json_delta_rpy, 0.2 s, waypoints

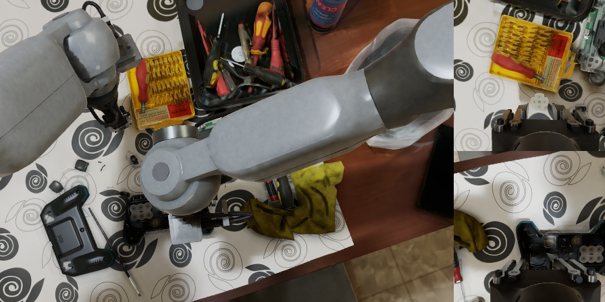R 349 36 16, 0 1 -100, 18 98 0, 26. L 533 107 38, -1 -1 -100, -98 -18 1, 41. Camera 231 11 999, 19 -6 -98, -33 -95 0

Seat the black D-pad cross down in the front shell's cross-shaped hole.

{"right": {"position": {"x": 0.9, "y": -0.6, "z": -0.1}, "rotation": {"roll": -0.3, "pitch": 0.0, "yaw": 0.0}, "grip": 0.45}, "left": {"position": {"x": 0.1, "y": 0.0, "z": 0.0}}}
